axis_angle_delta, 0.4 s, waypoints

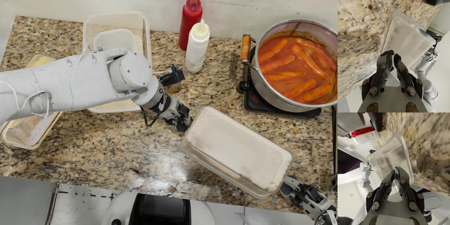R 268 -326 69, 61 66 -43, -43 -18 -88, 0. L 387 -44 74, -22 -66 -72, 8 -74 66, 0. Camera 239 -9 771, 24 3 -97, 13 -99 0

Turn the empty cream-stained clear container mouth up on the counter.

right position: 0.3 1.5 6.6; rotation: -0.15 -0.71 0.69 14.8
left position: -1.5 -0.6 6.6; rotation: -0.54 -0.52 -0.67 14.2
